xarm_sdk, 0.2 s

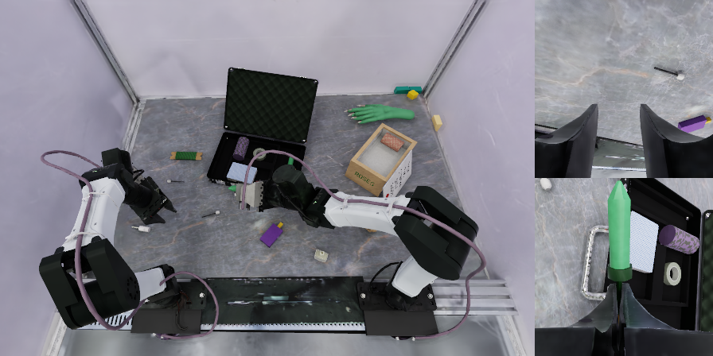R 277 70 109, 41 78 -48, 82 -8 57, 4. L 209 328 96, 22 -12 -97, 65 -72 24, 37. Camera -112 15 859, 49 3 -87, 1 -100 -3
right.set_servo_cartesian([276.9, 70.1, 109.1, 130.1, -42.2, 122.8])
right.set_gripper_position(37)
left.set_servo_cartesian([209.2, 328.3, 95.7, 166.3, -5.0, 43.2])
left.set_gripper_position(345)

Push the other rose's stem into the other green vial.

right.set_servo_cartesian([291.4, 66.4, 117.7, 136.3, -47.3, 104.8])
right.set_gripper_position(0)
left.set_servo_cartesian([201.4, 366.6, 75.9, 174.2, -7.5, 56.3])
left.set_gripper_position(337)
